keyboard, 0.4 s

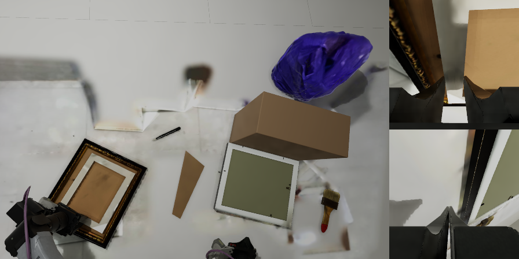R 317 826 -282, 17 86 49, 17 -51 84, 0. L -325 861 -196, 5 100 -4, 46 1 89, 24. Camera 893, 13 97 19, 99 -13 0

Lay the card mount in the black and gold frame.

R> a1 L> x12
